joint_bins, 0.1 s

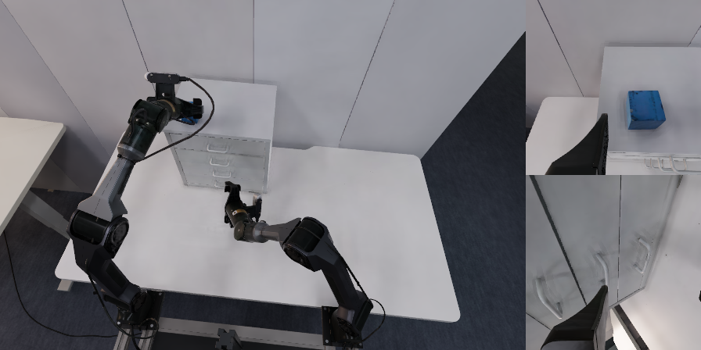R joints 57 127 -69 56 -36 67, 376 90 115, 79 40 -46, -51 2 -86, 98. L joints -17 98 -111 17 54 -20, 488 221 443, 81 2 -59, 2 -100 0, 98. Camera -133 -50 1034, 56 2 -83, 7 -100 2

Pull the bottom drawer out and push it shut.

done
